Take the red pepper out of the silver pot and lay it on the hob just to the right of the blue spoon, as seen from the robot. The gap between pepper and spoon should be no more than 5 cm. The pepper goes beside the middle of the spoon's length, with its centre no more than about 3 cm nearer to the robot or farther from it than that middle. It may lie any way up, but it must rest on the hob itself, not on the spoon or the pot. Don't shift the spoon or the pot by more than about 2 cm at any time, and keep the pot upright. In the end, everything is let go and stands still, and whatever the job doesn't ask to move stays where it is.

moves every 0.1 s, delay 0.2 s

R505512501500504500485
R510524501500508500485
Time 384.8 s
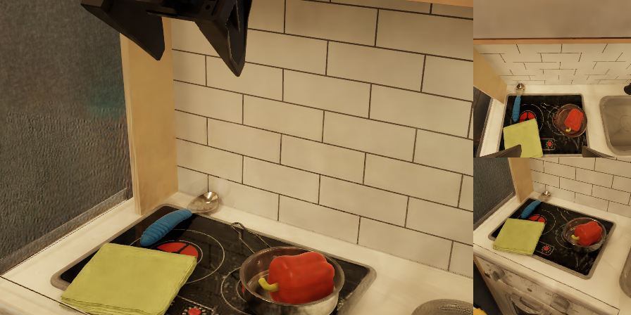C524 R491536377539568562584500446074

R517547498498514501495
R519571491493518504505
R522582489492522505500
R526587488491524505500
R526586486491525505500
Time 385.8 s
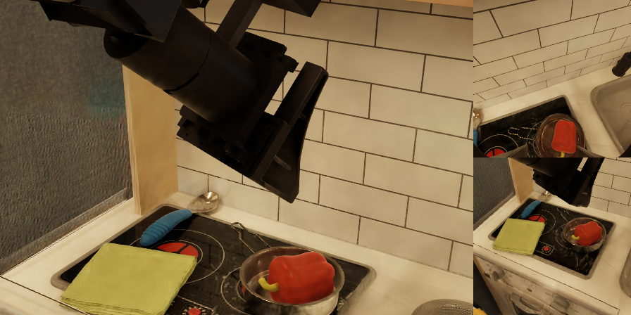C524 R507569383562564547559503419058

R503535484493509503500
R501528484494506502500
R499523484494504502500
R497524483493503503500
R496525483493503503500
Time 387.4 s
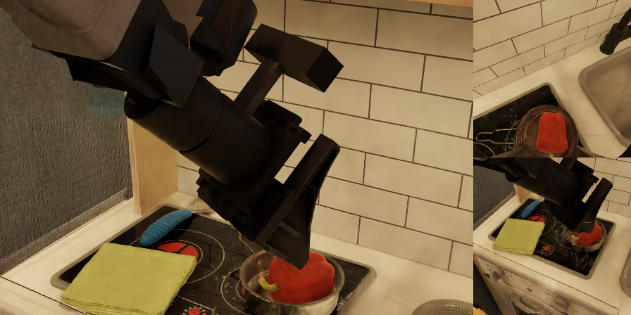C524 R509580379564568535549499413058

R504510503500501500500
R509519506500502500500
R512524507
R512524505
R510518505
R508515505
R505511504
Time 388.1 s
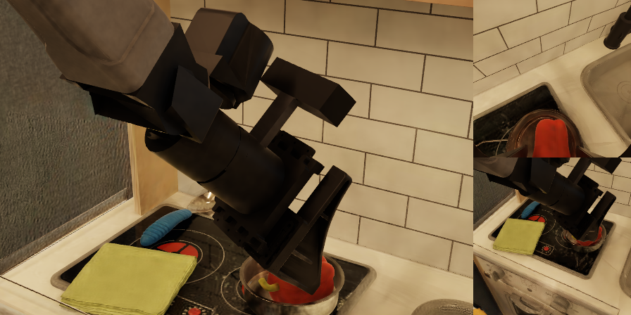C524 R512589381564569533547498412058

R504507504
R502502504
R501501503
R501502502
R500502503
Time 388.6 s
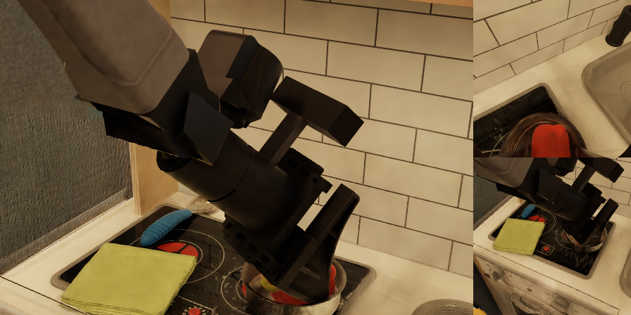C524 R514592382565569533546498411058

R500502502501499500495
R500502502501499500495
R499501501500499500495
R500499502501499500495
R500499502501499500495
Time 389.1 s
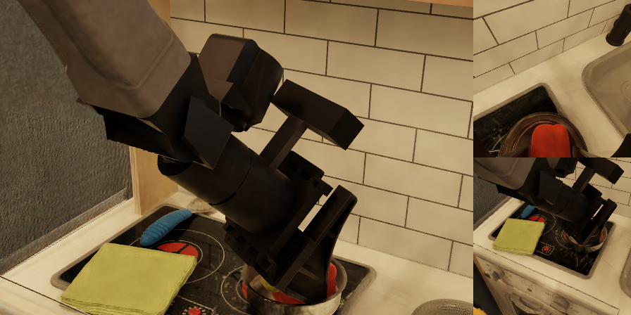C524 R514593382565568533546499411052

R500499502500499500495
R499499501500499500495
R500499501500500500495
R500496503500500500495
R500494504500500500495
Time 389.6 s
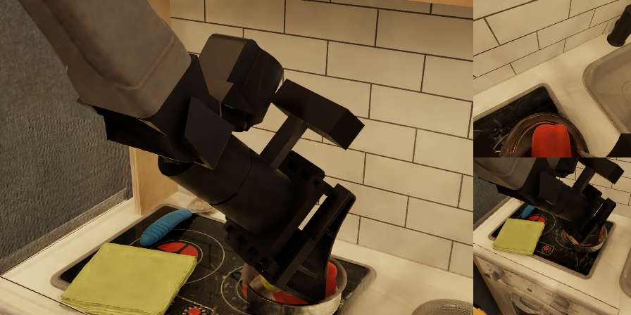C524 R514593382565568534547499412044

R499487507500500500495
R499480509501500500507
R500466510
R502453512503501498500
R505454516506501496500
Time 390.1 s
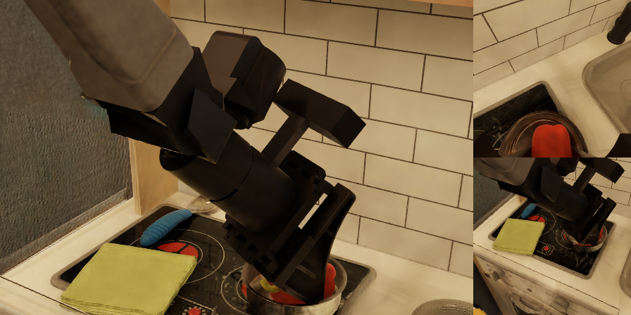C524 R513593381563571531547497412043

R509457521510500494500
R507467517508500495500
R504473514507500496500
R504474514507501496500
R504474514507501496500
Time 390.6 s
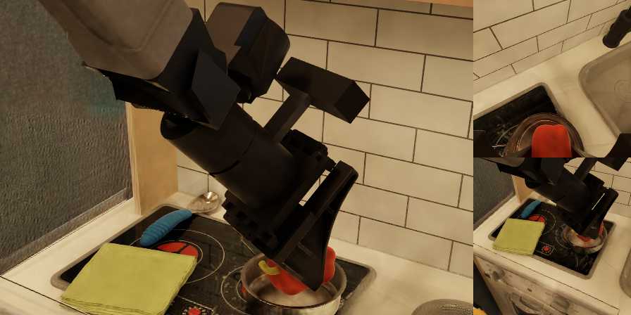C524 R513588381562572530547496412043

R504476513506500496500
R502484508504500497500
R501493503
hold
hold
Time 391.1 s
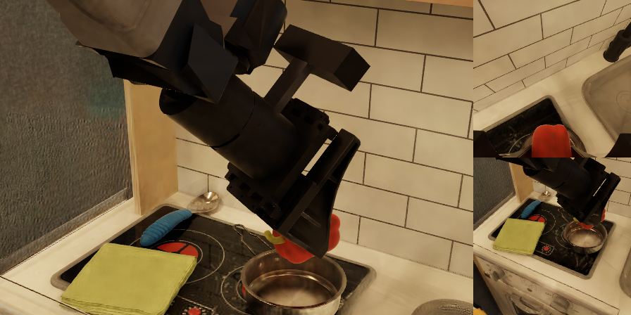C524 R515581384565568534547499412043

hold
R490500510499494500500
R479500521499486500500
R469500531499479500500
R464501536499474501500
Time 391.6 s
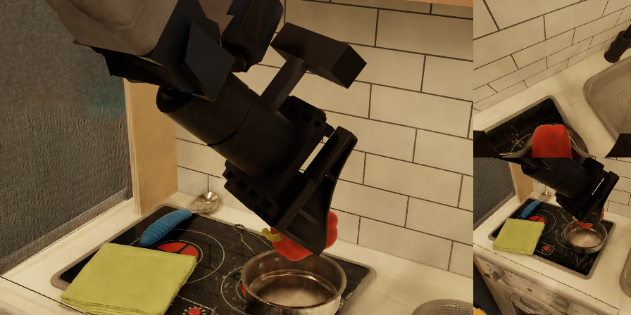C524 R513581386564568535549499413043

R463502538499472501500
R462504539499471501500
R462509538498470501500
R461515537497470502500
R467520530496475502500
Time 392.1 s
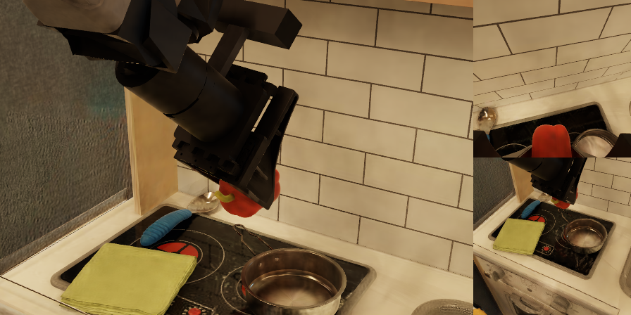C524 R500577400552566554572499431043

R473522525497479502500
R484530516497486501500
R492538510497491501500
R497543504496494502500
R499545498495495502500
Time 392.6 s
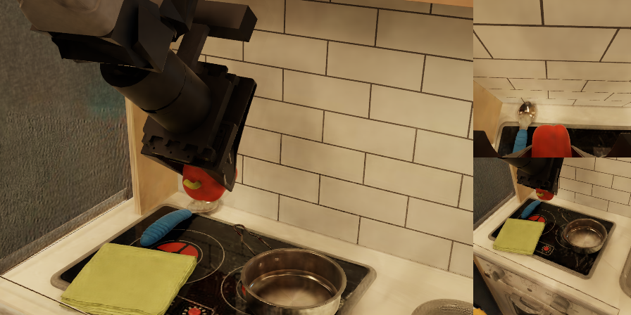C524 R491580412538566565587499450043

R499541494495496502500
R498537491494497503500
R497534488493497503500
R496531487493497503500
R496528488494497503500
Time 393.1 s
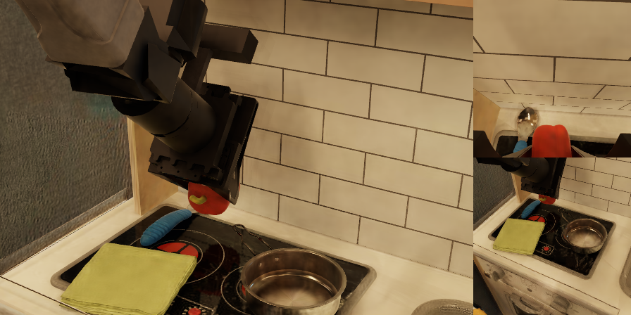C524 R492587416537565567588500452043

R496527488494497502500
R496527488494497502500
R496527487494497503500
R496524487494498503500
R498516491496499502500
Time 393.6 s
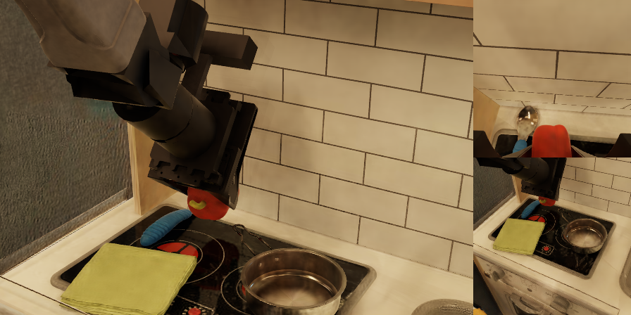C524 R491589416536565567589499454043

R501506496
R502501498
R502501498
R502501498
R501501498
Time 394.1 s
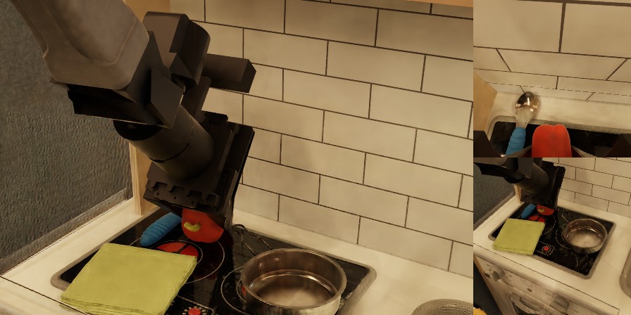C524 R490593413533569565589500455043

R501501498
R501501498
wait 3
R500501499500500500514
R500501499500500500510
hold
R500496504
R500496504
R500496504
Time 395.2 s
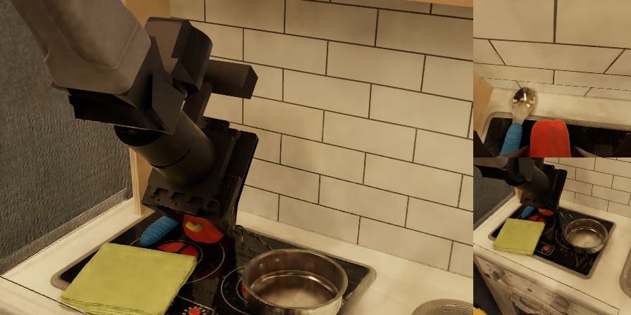C524 R490595412533569564589500455051

R500496504
R500496504
R501493506
R502491508
R504483511
R505475514
R504461511503500499500
R502451506504500499500
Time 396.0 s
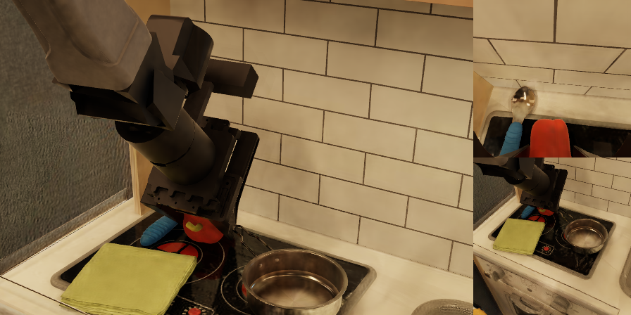C524 R490594412532571563589499455052

R496442494506500498500
R492433487509500497500
R487441477508500497500
R481460465505500498500
R483483468501500500522
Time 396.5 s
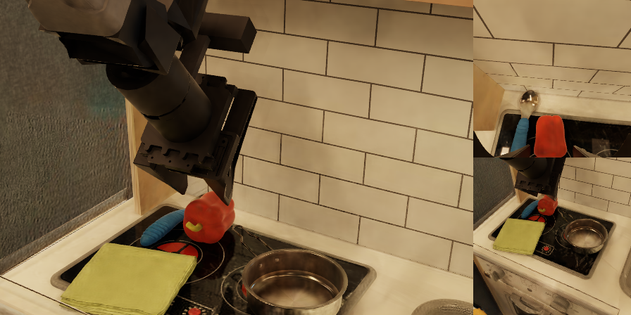C524 R489576408533569564589500455052

R487493477499501500522
R491495489500500500510
R493495493
R495494495
R495493496
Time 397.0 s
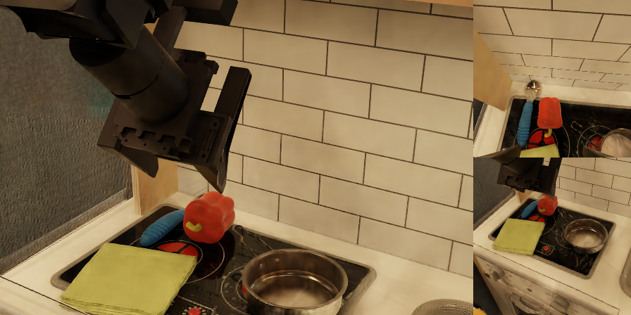C524 R485574400533570564589499455075

R495493496
R495493496
R496494497
R497497499
R499500499
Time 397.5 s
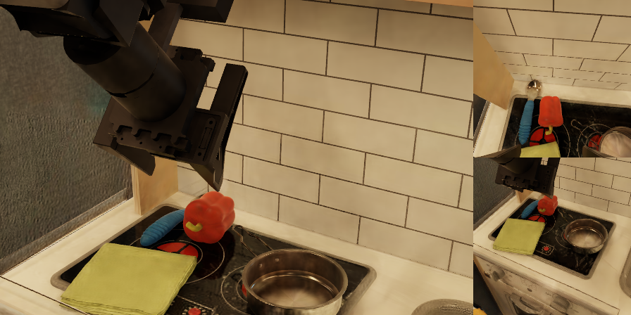C524 R485572399533569565590500456075

hold
hold
hold
hold
hold
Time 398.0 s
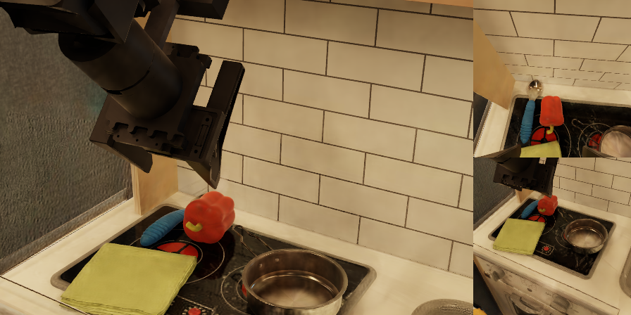C524 R484572399533569565589500455075

hold
hold
hold
hold
hold
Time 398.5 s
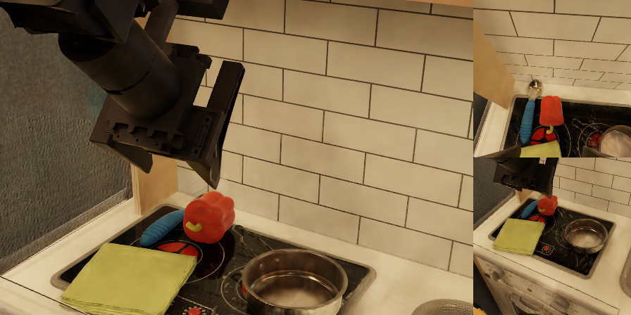C524 R484572399533569565589500455075

hold
hold
hold
hold
hold
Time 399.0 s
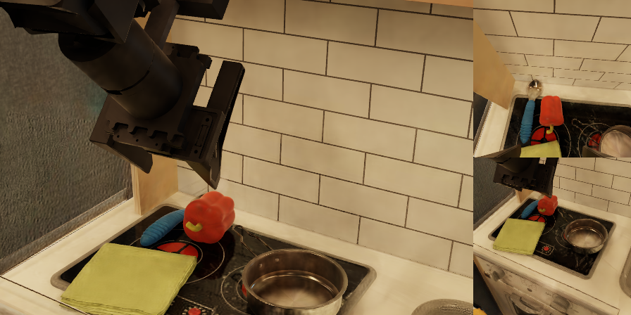C524 R484572399533569565589500455075

done
